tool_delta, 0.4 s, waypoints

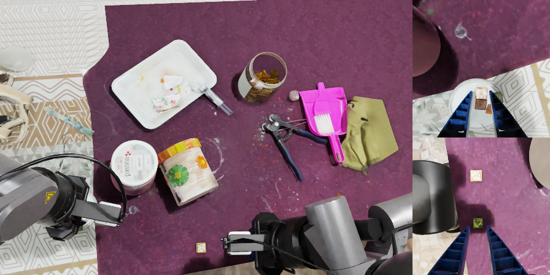R 234 812 20, -26 97 -1, -4 0 100, 27. L -124 837 81, 26 97 -4, -15 0 -99, 27. Camera 859, 16 94 30, 99 -17 0

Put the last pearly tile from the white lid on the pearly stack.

R500500500500500500501 L498500507500500500501
